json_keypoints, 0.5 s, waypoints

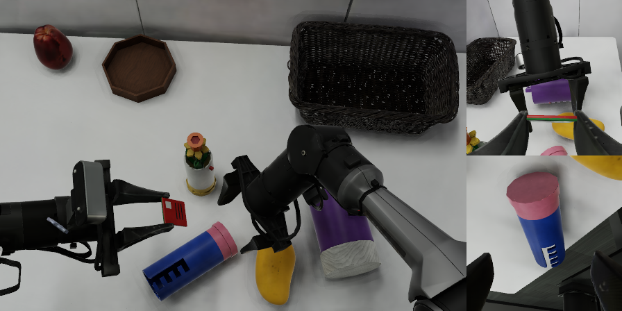R 271 -4 140, -21 45 -87, -87 -49 -5, 77. L 240 93 262, 25 -91 -33, -97 -23 -10, 33. Camera 16 -16 951, 41 3 -91, 7 -100 0
{"right": {"points": [295.2, -58.1, 244.1, 312.8, 19.5, 142.0, 228.5, -27.6, 137.5]}, "left": {"points": [209.9, 202.0, 302.3, 214.4, 86.7, 259.9, 265.6, 99.0, 265.0]}}

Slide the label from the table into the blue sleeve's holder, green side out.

{"right": {"points": [286.6, 2.0, 191.1, 301.4, 65.7, 78.7, 223.3, 3.3, 77.6]}, "left": {"points": [207.5, 202.1, 300.0, 216.9, 88.1, 258.1, 257.7, 98.0, 261.5]}}
